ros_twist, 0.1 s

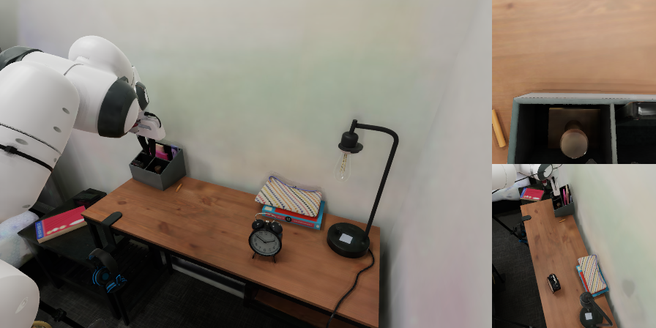R 703 323 136, 9 -1 -100, 12 99 0, 23. Camera -27 -389 643, 80 32 -51, 37 -93 -1

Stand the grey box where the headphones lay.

twist: {linear: {x: 0.003, y: 0.005, z: -0.003}, angular: {x: 0.00, y: 0.00, z: 0.00}}
gripper: {position: 0.022}
